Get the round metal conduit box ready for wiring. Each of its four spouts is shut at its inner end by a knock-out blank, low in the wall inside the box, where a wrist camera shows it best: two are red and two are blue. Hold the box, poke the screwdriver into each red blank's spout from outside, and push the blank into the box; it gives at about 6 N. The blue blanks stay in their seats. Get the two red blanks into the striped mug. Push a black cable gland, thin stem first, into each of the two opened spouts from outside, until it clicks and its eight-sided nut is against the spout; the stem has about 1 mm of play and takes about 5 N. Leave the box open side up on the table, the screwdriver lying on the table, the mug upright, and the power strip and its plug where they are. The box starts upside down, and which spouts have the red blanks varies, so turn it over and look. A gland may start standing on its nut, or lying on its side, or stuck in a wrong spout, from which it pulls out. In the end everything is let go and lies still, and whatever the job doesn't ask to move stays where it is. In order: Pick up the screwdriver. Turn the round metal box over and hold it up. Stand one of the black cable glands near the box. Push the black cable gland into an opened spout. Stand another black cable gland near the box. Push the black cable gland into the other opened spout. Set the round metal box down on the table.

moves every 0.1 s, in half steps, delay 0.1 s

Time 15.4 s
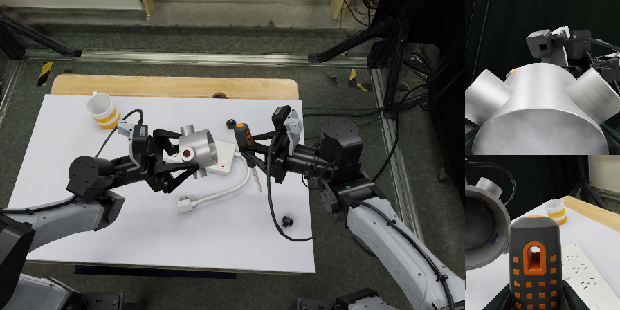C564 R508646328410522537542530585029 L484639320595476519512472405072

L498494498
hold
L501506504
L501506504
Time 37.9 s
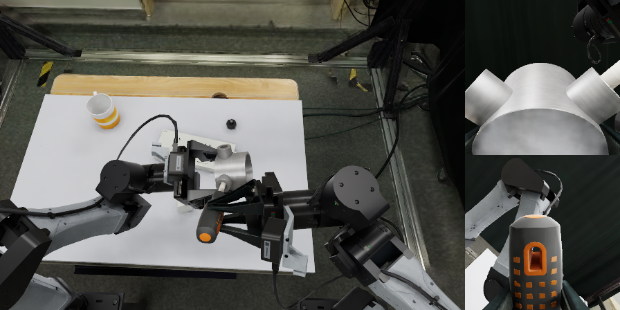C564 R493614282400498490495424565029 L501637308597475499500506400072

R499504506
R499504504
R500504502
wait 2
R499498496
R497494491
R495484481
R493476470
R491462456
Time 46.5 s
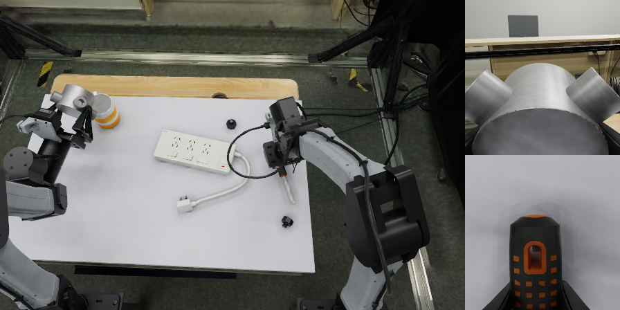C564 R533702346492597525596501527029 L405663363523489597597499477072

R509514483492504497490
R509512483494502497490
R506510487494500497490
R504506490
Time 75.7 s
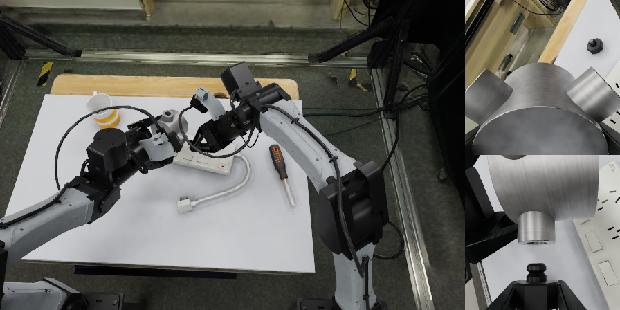C564 R479670338427567489543558570027 L462670350548537580548566441072

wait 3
R498502500
R496502501
R491502503
R487502502
R487502502
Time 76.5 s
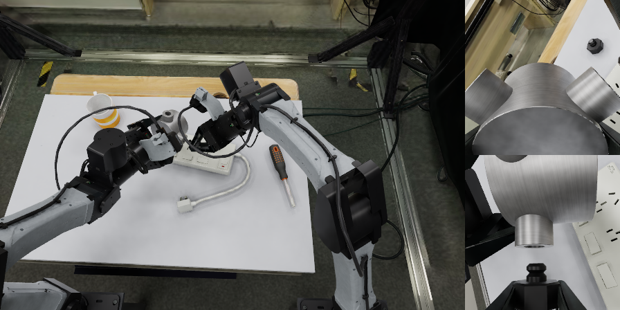C564 R478670339427567490542557570027 L462670350548537580548566441072

R489500502
R493498503
R497498504
hold
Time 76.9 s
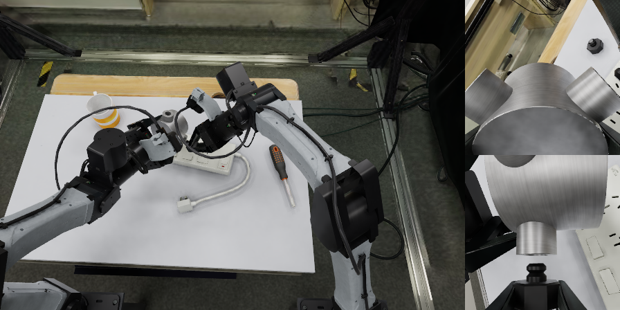C564 R477671339427567489542557571027 L462670350548537580548566441072

hold
hold
L500500500501500504490
L500500500503502507490
L502500498503502507490
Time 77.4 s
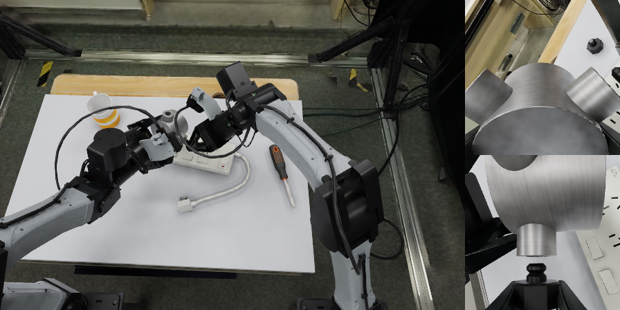C564 R477670339427567490542557570027 L462670350548537580547566441072

L502500498503502507490
L507500497
L513500494502504502490
L514500492
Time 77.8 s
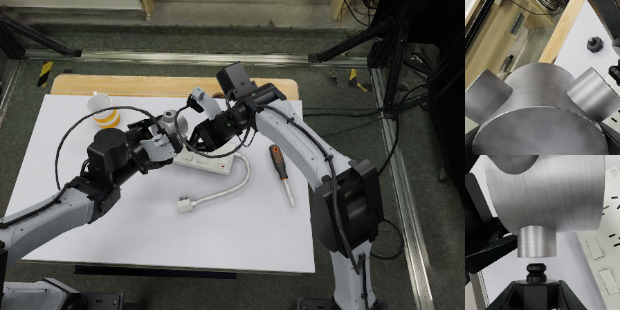C564 R477670339427567490542557570027 L462670350548537580545568442072

L511500494
R498500502 L507500497
R495500503502502500490 L504500499
R493500505502504502490
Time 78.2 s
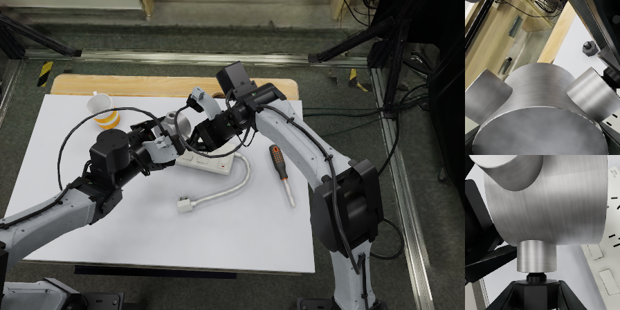C564 R477670339427567490542557570027 L464670349549537579544568441072

R489500506502506502490
R486500508503508505490
R484500507503508505490 L505500497
R484498507505506505490 L507500495
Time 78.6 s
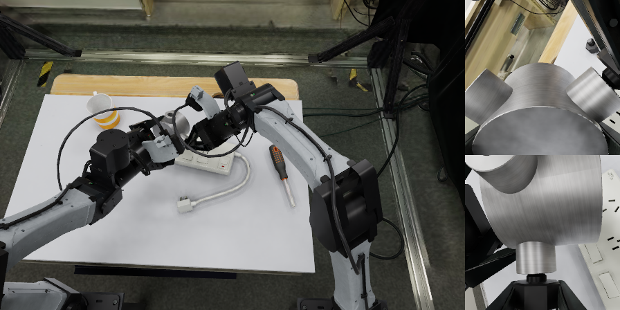C564 R476671340426567491545558568027 L463670350547537580545568442072

R487496506505506505490 L511496494500506498490
R489494504505504505490 L511496494500506498490
R494494501505502505490 L509496495500506498490
R495492503505502505490 L511492496500506498490
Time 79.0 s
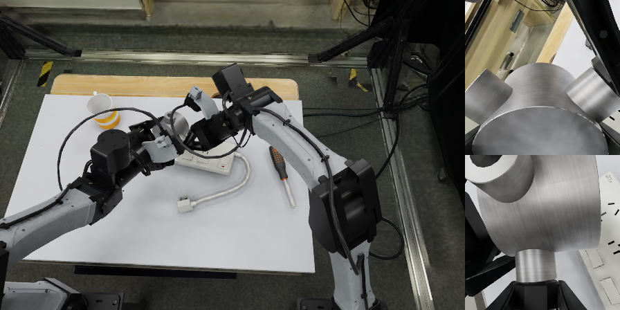C564 R475671340426567493546558567027 L463671350546538580545568442072

R493492503507500505490 L511492496500506498490
R495490503508500503490 L511490498503506496490
R495488505508500503490 L511488498503506496490
R495486505508500503490 L511488498503506496490
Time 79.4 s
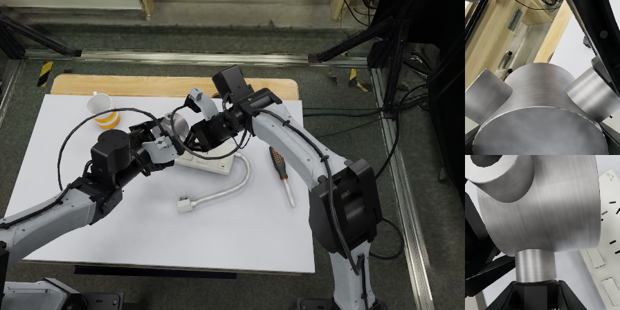C564 R474672340425566493546559567027 L463671349546539580544568441072

R495486505508500503490 L511488498503506496490
R497488506508500503490 L511488498503506496490
R497488506506500503490 L511488498503504496490
R495490503 L509490497
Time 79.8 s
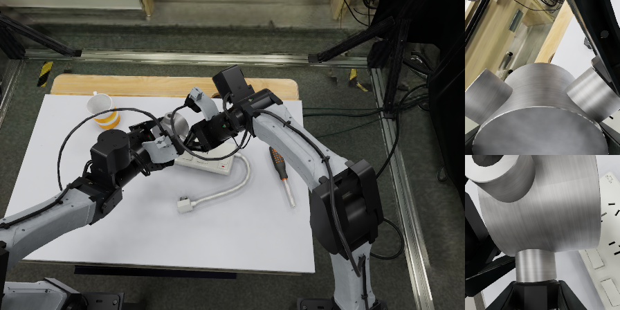C564 R474672340425566494546558567027 L463671350547538580544568442072

R495492503 L509494497
R495494503 L509494497
R495494503 L507494497
R495494503 L507494497
R495494503 L507494497
R495494503 L507494497
R495494503 L507494497
R495494503 L507494497
R495494503 L507494497
R495494503 L507494497
R498494500 L507494497
R502494498 L507494497
R505494497 L507494497
R507496495 L507496497
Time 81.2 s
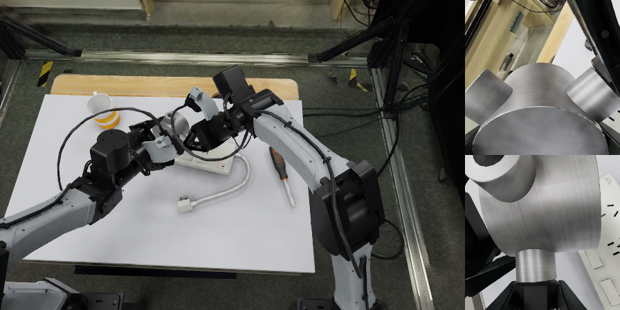C564 R475671340425566495546557568027 L463671350547538580544568442072

R505496497502500502518 L504496499
R504496499500500502518 L502496498
R505496497498500500513
R509504493 L482498511502490502490
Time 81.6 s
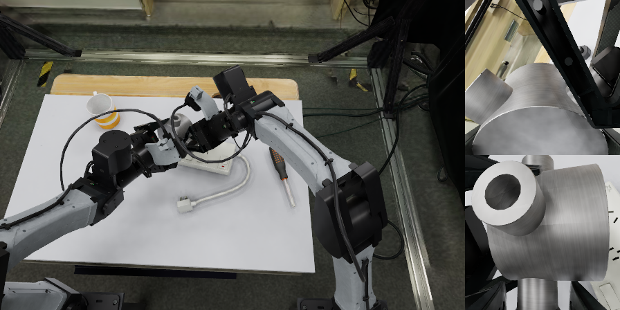C564 R474670341424565497545556569043 L466670348552537577542567439072

R509504493 L482498511500492502490
R509504493 L482498511500492502490
R509504493 L484498509500492502490
R509504493 L484500509502492502490
R516504489 L484500509502492502490
R521506483 L484502507500492502490
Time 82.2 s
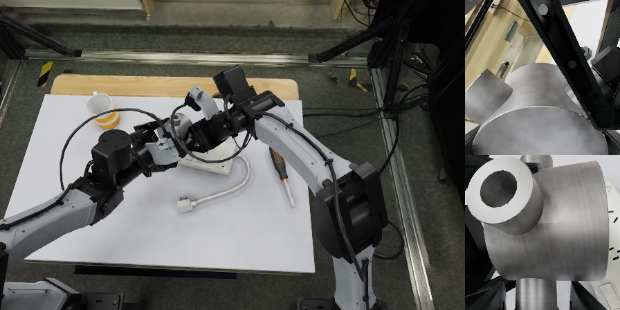C564 R474670341424565497545556569044 L466670348552537577542567439072

R540506481500498498508 L484504507500492502490
R557508475502498498508 L489504506500494502490
R574514497514498500512 L489506506499494504490
R582520520524500504508 L489506506499494504490
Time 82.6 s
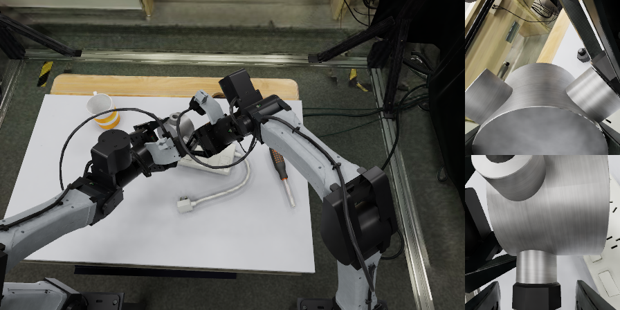C564 R479670338424565498545554571053 L466669348552536577543567440072

R571532545532500505505 L487506504501496504490
R557542559534498504500 L487506502505498507490
R540542562536496504500 L488508500507500507490
R533546567534496504500 L485508495512502512490
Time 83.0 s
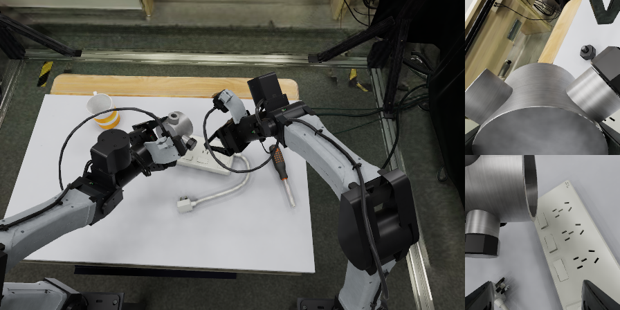C564 R490672346423563510545543578060 L465669349551536578543568441072

R535560569532498502500 L479508492515504517490
R536572575528500501500 L476512488519504520490
R528572551516498499500 L480512488515504517490
R530574550516498499500 L478512486519506520490
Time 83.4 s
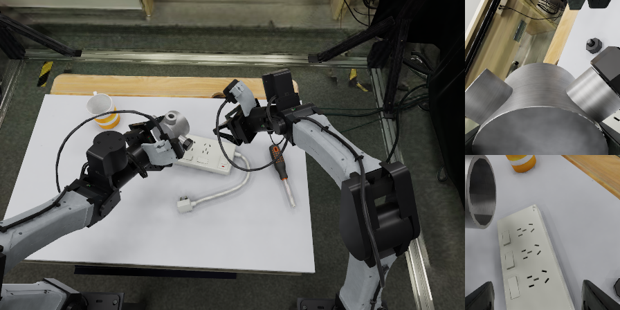C564 R495675358421557523544528585060 L463669349549534580538574445072

R532576550520498499500 L474510485525506523490
R535580555524500500500 L471510483528506525490
R539598554524500500500 L469510480533510530490
R534606549526498501500 L467506480537512533490
